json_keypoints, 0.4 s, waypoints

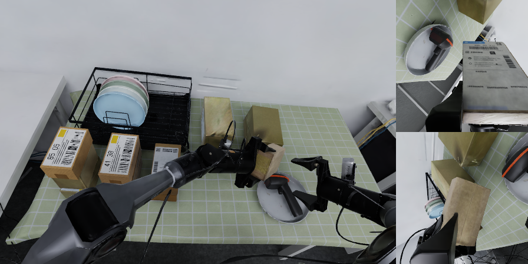R 259 -369 196, 69 43 -58, -58 -16 -80, 99. L 306 -285 205, 16 -90 -41, 55 -26 80, 76. Camera 0 4 765, 60 -16 -79, -12 -99 11
{"right": {"points": [176.3, -420.7, 266.5, 293.2, -359.4, 243.9, 224.6, -378.6, 148.8]}, "left": {"points": [286.7, -176.8, 254.1, 332.2, -297.3, 243.5, 279.7, -272.1, 167.0]}}

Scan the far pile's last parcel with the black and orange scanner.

{"right": {"points": [178.6, -436.0, 263.8, 264.3, -363.8, 201.7, 222.6, -419.0, 144.7]}, "left": {"points": [290.6, -153.7, 243.2, 308.6, -268.4, 201.8, 300.2, -239.1, 154.9]}}
